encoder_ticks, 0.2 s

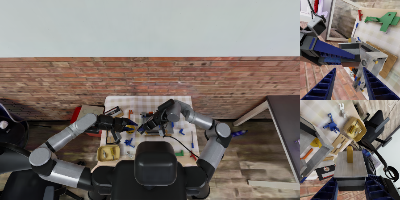R joints -78 -56 50 -110 -111 65 109, 303 51 326, -19 63 -76, -71 44 54, 42. L joints -67 98 -63 -120 -23 -47 62, 301 91 354, -5 -86 -52, -30 51 -81, 51. Camera 25 -4 1296, 45 0 -89, -1 -100 0
1162,1414,2622,794,790,2783,3289,42,1282,3163,1335,685,1788,1511,2758,51

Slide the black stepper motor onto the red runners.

1162,1414,2622,794,790,2783,3289,30,1286,3171,1336,691,1793,1502,2763,50
